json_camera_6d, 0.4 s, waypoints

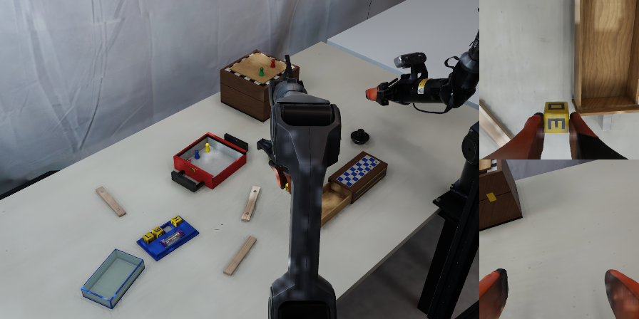R 361 -173 1425, -56 -9 83, 82 -19 54, 71. L 106 53 1193, 7 80 59, 69 39 -61, 17. Camera 870, 0 -78 -63
{"right": {"position": [0.361, -0.173, 1.425], "rotation": [-0.107, -0.979, -0.175, 0.823, -0.186, 0.537], "gripper": 0.071}, "left": {"position": [0.106, 0.053, 1.193], "rotation": [0.724, -0.449, 0.523, 0.686, 0.394, -0.612], "gripper": 0.017}}

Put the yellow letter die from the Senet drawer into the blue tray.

{"right": {"position": [0.361, -0.174, 1.425], "rotation": [-0.108, -0.979, -0.175, 0.822, -0.187, 0.538], "gripper": 0.071}, "left": {"position": [-0.042, 0.074, 1.157], "rotation": [0.695, -0.577, 0.430, 0.685, 0.348, -0.640], "gripper": 0.002}}
